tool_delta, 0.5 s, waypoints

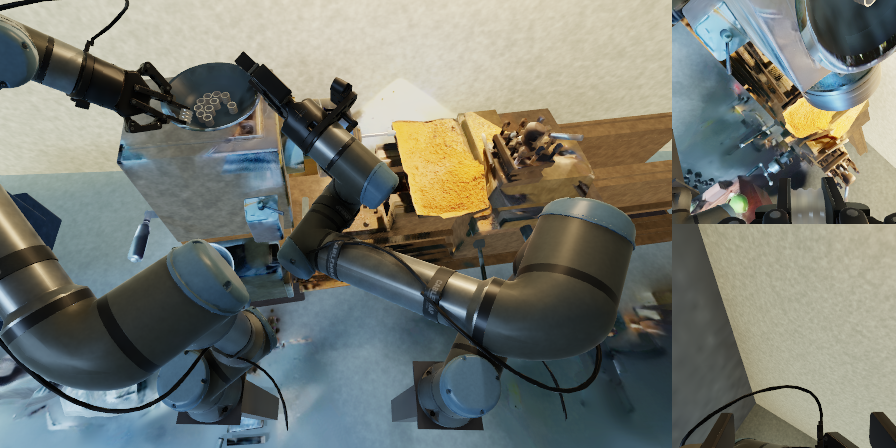R -161 406 536, -73 -37 58, -2 86 51, 88. L -320 521 551, 65 73 21, 25 -47 84, 23. Camera 1917, -2 87 49, 100 2 0

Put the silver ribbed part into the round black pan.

R500500500 L560355627539539504477
